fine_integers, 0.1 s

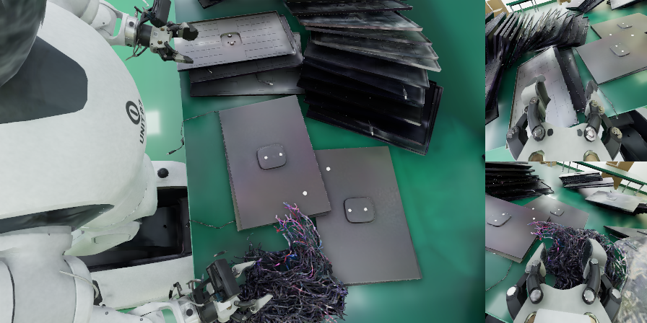R 300 -258 168, 93 29 -22, 33 -92 19, 71. L 201 367 171, 94 -20 -28, -24 -96 -14, 70. Camera 263 -237 867, 4 34 -94, 99 -13 0
30006,-25788,16797,-23345,-5888,-19183,7051,20089,36656,17081,24439,-4324,18670,7038

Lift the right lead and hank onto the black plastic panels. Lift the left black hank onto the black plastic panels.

27705,-25009,16386,-23143,-6016,-19387,7038,18769,36869,16698,24330,-4275,18899,6997
